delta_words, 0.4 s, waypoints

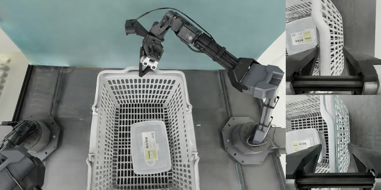R 4 577 355, -43 82 -39, 2 44 90, 42. L 14 585 -120, 43 82 37, -3 42 -91, 42. Camera 840, 2 92 40, 100 -2 0

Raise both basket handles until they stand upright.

R right 1 up 12 away 1 tipaway 1 tipleft 2 close 1 L left 1 up 3 away 2 ccw 1 open 1
